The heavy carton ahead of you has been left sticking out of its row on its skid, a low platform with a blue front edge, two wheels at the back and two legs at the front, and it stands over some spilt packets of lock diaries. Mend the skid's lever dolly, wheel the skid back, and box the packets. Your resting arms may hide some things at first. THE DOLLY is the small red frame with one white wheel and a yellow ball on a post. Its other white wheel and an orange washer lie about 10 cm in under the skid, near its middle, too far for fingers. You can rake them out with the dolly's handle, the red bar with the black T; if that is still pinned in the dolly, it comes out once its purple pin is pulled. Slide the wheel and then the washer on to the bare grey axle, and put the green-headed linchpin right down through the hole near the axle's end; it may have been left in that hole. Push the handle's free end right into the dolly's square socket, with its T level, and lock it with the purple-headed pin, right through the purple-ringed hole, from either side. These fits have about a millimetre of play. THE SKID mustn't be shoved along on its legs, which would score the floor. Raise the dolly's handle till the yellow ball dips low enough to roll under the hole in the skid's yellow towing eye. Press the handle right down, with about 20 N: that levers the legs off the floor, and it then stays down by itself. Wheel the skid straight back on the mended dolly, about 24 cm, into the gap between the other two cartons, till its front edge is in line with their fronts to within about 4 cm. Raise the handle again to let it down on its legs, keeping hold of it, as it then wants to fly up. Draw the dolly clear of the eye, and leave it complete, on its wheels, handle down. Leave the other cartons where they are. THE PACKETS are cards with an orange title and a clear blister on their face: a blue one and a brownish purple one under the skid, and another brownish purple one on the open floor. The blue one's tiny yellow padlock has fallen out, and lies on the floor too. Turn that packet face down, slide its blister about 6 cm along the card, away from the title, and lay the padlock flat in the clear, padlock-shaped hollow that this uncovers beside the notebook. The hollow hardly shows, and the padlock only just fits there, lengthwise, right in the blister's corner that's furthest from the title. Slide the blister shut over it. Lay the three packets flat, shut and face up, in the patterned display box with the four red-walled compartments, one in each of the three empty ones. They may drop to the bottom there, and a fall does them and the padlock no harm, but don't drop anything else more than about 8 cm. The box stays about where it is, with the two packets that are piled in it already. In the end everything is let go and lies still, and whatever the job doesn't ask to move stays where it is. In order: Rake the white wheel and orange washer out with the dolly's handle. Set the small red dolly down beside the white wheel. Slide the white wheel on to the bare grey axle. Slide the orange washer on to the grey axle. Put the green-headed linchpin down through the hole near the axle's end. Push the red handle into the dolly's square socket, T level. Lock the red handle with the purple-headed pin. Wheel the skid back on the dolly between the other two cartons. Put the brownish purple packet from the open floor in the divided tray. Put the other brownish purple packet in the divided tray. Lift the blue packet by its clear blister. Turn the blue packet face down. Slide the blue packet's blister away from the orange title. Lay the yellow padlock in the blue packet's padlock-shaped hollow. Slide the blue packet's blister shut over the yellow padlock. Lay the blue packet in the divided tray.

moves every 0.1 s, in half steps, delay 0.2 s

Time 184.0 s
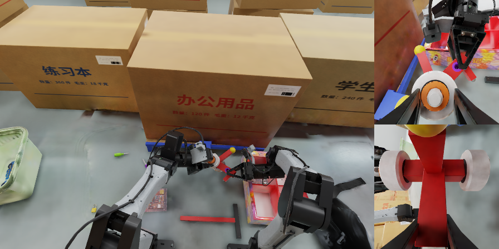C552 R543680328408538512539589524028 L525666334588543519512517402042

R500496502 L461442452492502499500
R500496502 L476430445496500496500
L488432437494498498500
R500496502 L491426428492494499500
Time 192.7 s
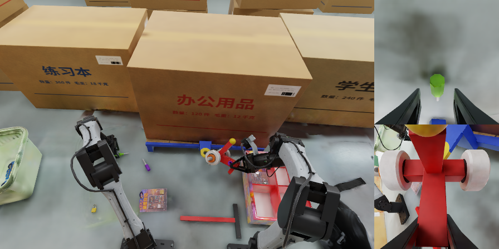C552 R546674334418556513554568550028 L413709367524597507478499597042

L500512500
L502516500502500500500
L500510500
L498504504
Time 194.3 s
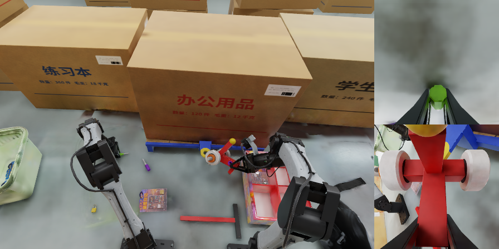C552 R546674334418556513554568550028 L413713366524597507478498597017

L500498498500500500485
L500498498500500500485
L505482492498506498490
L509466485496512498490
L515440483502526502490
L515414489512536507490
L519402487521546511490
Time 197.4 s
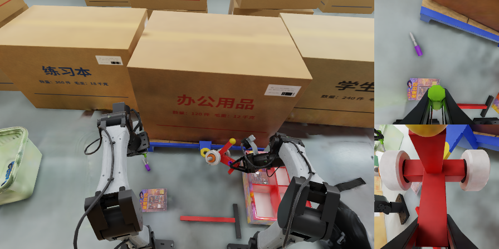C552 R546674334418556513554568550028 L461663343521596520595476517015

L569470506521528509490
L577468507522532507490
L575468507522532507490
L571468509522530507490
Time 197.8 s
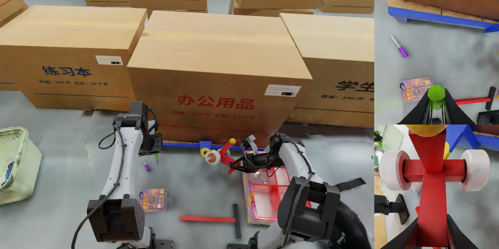C552 R546674334418556513554568550028 L473661342521596520598478500015

L575468509522532507490
L577462511524532504490
L575460513524532504490
L577454517526532502490
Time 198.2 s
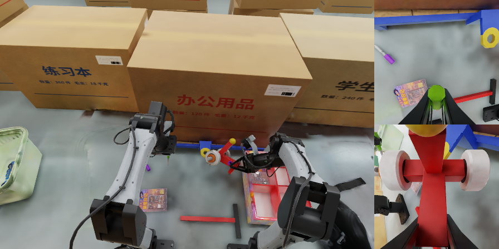C552 R546674334418556513554568550028 L485660341522596520597482482015

L581456521526534502490
L578464521522532503490
L581468521520532503490
L583470521520534503490
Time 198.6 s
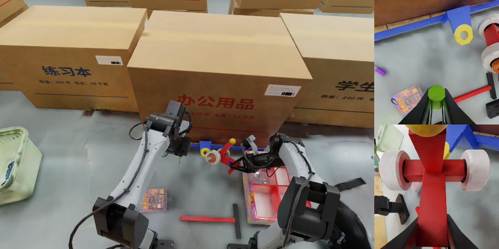C552 R546674334418556513554568550028 L498656340524595522592485463015

L581468519520532503490
L585468519522534501490
L583468517520532501490
L579470517520530501490
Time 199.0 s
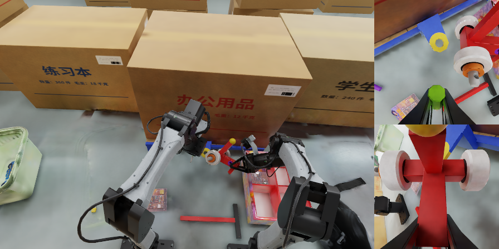C552 R546674334418556513554568550028 L511654340526594522584490447015

L555472517516522501490
L545476515516518499490
L539476516514516499490
L543476513514516499490
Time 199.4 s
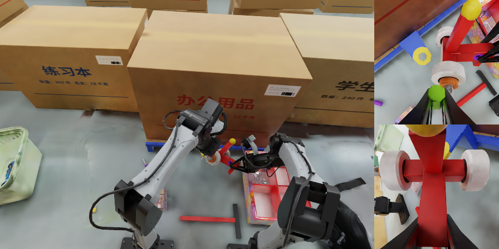C552 R546674334418556513554568550028 L522653340528593523575494434015

L545476513512514497490
L537480510510512497490
L529480510510510497490
L533480512510510495490
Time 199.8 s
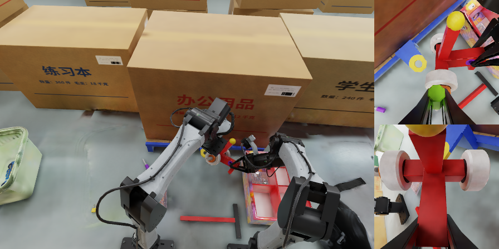C552 R546674334418556513554568550028 L527651340528593524571497429015

L537480510510510495490
L539480510510510493490
L534482506508510494490
L528484504506508494490
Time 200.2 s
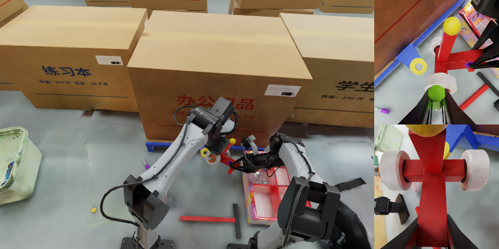C552 R546674334418556513554568550028 L529651341527593525568500427015

L524486504506506494490
L520486507506506494490
L518486507504504494490
L518486507504504494490
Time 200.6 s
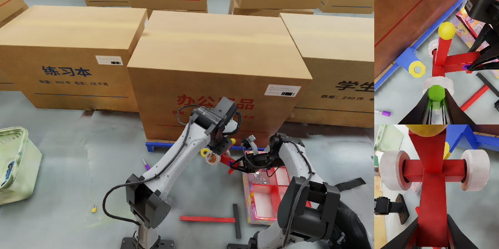C552 R546674334418556513554568550028 L531650341527593526567501426015

L514488505504504494490
L508492501504502496490
L506494504
L504494504
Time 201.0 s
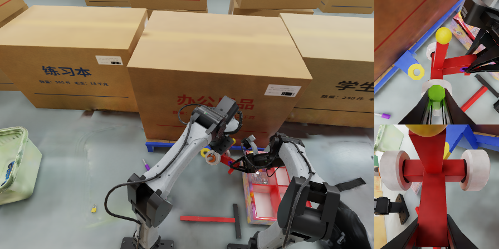C552 R546674334418556513554568550028 L532649341529592526566500425015

L502496502
L500496502
hold
hold
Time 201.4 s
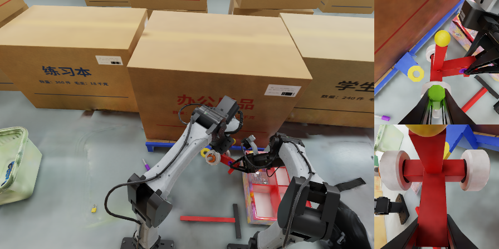C552 R546674334418556513554568550028 L533649342530592526565500424015

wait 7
L498498502502500498490
L501498508506500494490
L496502504506500494490
L494504500506500494490
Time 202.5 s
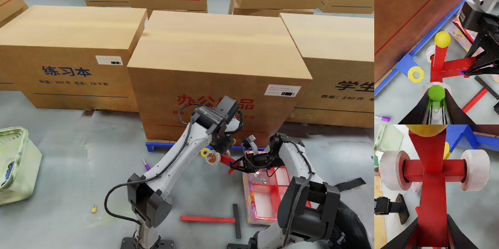C552 R546674334418556513554568550028 L533649342530591527565500424015

L498500500506502494490
L496500500504500496490
L496500500
L492504499
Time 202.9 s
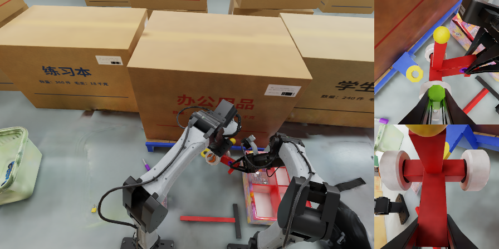C552 R546674334418556513554568550028 L532651341532591528565501424015

L490506497500500498490
L492504497
L494502498
L496502500
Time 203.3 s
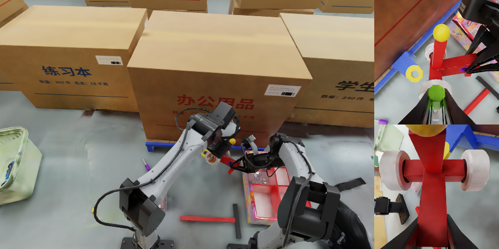C552 R546673334418556513554568550028 L532652340533590529565501424015

L496502500
L496502500
L496502500
hold
hold
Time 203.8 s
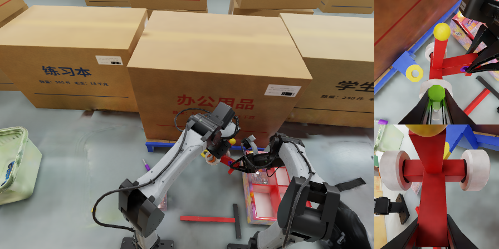C552 R546673334418556513554568550028 L531652340533590529565500424015

hold
hold
hold
hold
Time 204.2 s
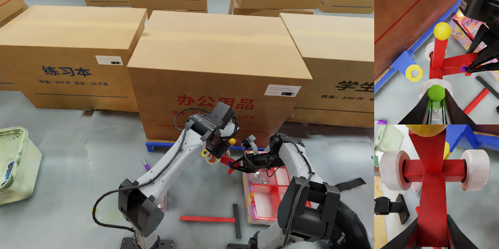C552 R546673334418556513554568550028 L531652340533590528565500424015

L498500502
L496506500
L492510499502500500490
L492514495
L494510494
L498504500
L498504500
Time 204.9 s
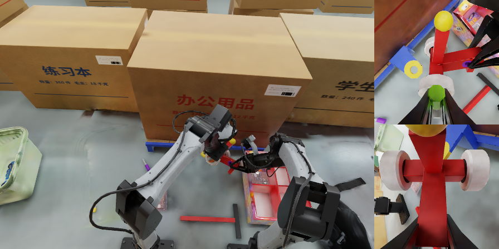C552 R546673334418556513554568550028 L529655339532591527565500424015

L496506498502500500490
L494508496
L494508496
L496506496
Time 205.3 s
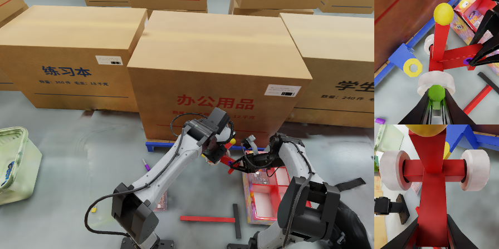C552 R546673334418555513554568550028 L528656338532590528565500424015

L496504496
L496504498
L496504498
L496504496
